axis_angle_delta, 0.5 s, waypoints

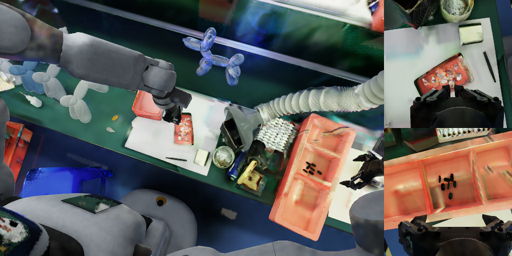R 437 -671 150, 4 10 -99, 94 -35 0, 100. L 429 -45 118, -3 -17 -98, -99 15 0, 10. Camera 144 -198 966, 31 11 -94, 33 -95 0

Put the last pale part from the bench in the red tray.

right position: 0.0 0.0 0.0; gripper: 10.2
left position: 0.0 -0.1 -3.7; rotation: 0.15 -0.84 -0.52 0.2; gripper: 0.5
